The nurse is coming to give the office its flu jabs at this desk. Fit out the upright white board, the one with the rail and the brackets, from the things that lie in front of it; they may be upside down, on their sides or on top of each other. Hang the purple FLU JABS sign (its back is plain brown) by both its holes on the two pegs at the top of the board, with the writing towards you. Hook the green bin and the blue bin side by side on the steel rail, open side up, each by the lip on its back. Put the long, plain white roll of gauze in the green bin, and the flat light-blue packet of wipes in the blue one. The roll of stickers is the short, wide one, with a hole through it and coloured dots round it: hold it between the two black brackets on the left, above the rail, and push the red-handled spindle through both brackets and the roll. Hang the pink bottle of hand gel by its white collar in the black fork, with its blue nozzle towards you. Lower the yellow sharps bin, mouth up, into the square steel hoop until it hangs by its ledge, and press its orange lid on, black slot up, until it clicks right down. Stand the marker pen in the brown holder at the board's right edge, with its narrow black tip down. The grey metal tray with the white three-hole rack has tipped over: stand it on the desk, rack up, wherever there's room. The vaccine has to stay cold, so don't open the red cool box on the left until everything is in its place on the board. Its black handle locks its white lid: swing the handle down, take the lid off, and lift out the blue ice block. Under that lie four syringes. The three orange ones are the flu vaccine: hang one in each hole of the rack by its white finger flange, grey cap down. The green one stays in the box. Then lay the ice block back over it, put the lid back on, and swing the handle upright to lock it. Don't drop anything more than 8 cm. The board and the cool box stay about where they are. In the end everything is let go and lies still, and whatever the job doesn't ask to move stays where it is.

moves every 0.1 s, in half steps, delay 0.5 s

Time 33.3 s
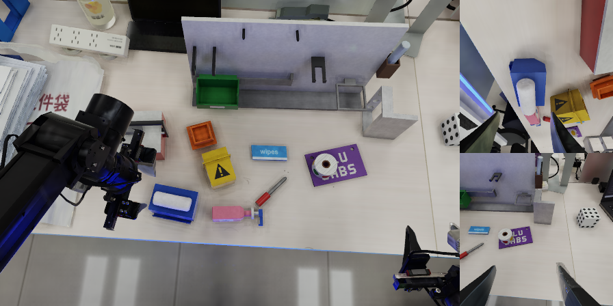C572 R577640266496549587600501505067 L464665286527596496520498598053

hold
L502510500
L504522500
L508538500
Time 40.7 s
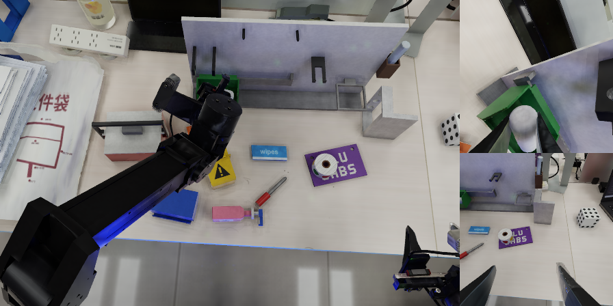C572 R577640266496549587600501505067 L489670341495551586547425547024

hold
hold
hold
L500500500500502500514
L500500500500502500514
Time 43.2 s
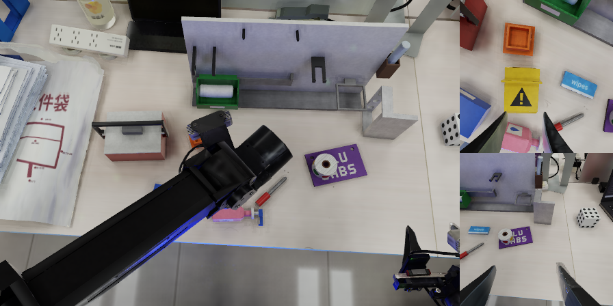C572 R577640266496549587600501505067 L500667297493593535594494534037

L496506496
L496504496
L496506496
L496506496
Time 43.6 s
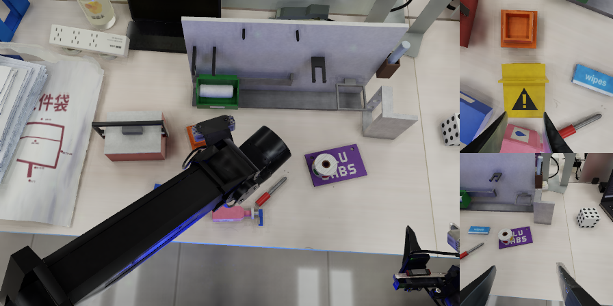C572 R577640266496549587600501505067 L499671298491594532595498532037

L496504496
L496502496
L498500498
L498500498
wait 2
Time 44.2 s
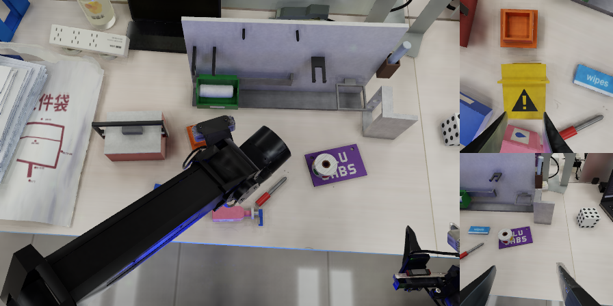C572 R577640266496549587600501505067 L499672298491594532595499532037

hold
L500500500500500498540
L500502500500500498540
L500510506502500498528
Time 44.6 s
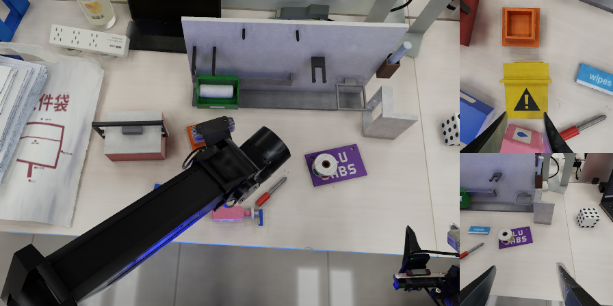C572 R577640266496549587600501505067 L498672297490594531595499532037

L501516510502500498509
L499532516
L497544520
L497552518
L497548518
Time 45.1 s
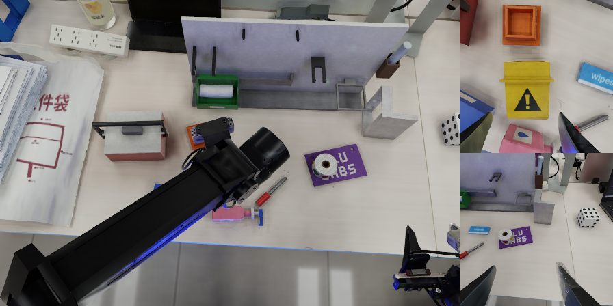C572 R577640266496549587600501505067 L498673297490595531595499532076

L501532514
L501522510
L502510506
L502506502
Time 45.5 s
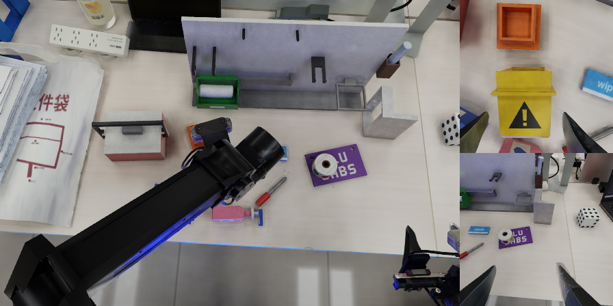C572 R577640266496549587600501505067 L497680300490594531595499532077

L500504500
hold
hold
hold
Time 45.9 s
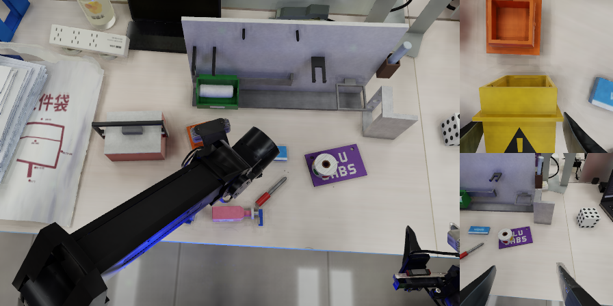C572 R577640266496549587600501505067 L497684302491594532595498532077

hold
L500502500502500500463
L500502500502500500463
L500500502500500500476
L500496502500500500490
L500496502500500500490
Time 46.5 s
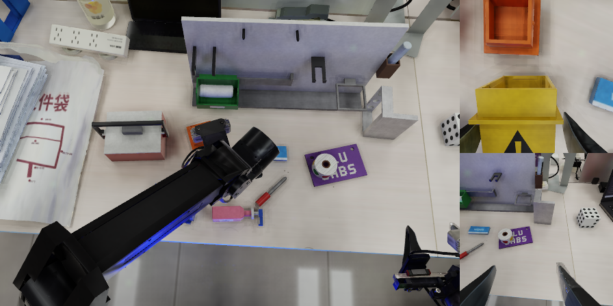C572 R577640266496549587600501505067 L497685302491594532595498532077

L500498500500500500490
hold
hold
hold
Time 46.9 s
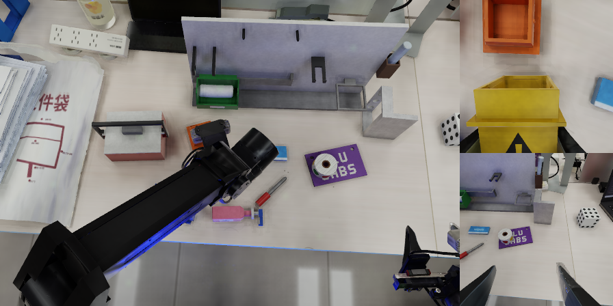C572 R577640266496549587600501505067 L497685302491594532595498532052

hold
R492498504497488490500 L500494500
R486494509495476480500 L500486500
R475486515494454462500 L500472500
R467480520495438448500 L500462500
R459478524498424438500 L504446498500510494490
R459476524500418436500 L506436496498518492490
R457476523506414438500 L514430495495534486490
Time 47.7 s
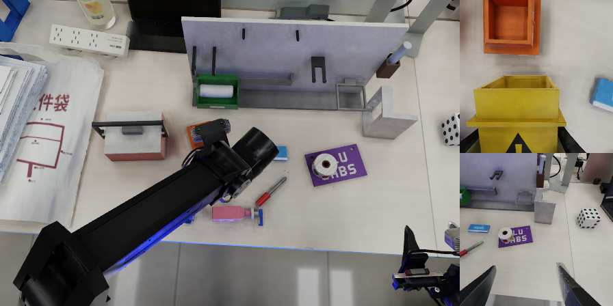C572 R576640267493551585599496511067 L497684302491594531595499532052

R457476523511410441500 L520430493495548482490
R455478523515408443500 L525438490499558478490
R455474521519408447500 L531444490503562476490
R453474521525406452500 L535452490508564473490
